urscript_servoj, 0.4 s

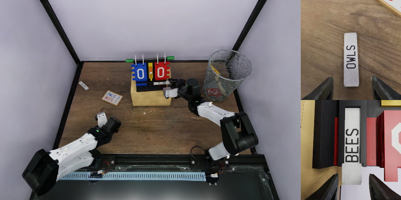R joints 21 86 44 25 -15 -84, 404 -101 196, 77 57 -31, 35 3 94, 36. L joints -39 54 16 -28 -38 -52, 205 284 48, 63 29 -72, 40 -91 -2, 43. Camera -172 3 959, 52 1 -86, 0 -100 -1
servoj([0.3690, 1.5079, 0.7666, 0.4340, -0.2593, -1.4728]) # right
rq_move(156) # right
servoj([-0.6881, 0.9343, 0.2776, -0.4955, -0.6673, -0.9153]) # left
rq_move(137) # left

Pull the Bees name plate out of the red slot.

servoj([0.3649, 1.5100, 0.7612, 0.4468, -0.2630, -1.4761]) # right
rq_move(171) # right
rq_move(134) # left
